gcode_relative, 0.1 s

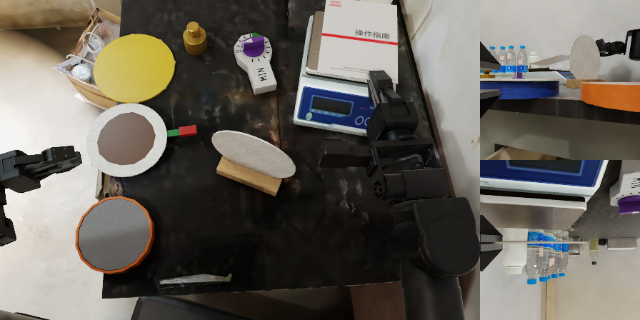R 579 -196 135, 94 30 -15, 14 4 99, 2. L 336 334 25, 55 -83 0, 0 0 -100, 22. Camera 155 -53 719, 35 9 -93, 25 -97 0

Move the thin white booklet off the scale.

T1 G91 G1 X-1.8 Y-0.5 Z-0.3 A0.0 B0.0 C0.0 S0.0
T2 G91 G1 X0.0 Y0.0 Z0.0 A0.0 B0.0 C0.0 S22.0
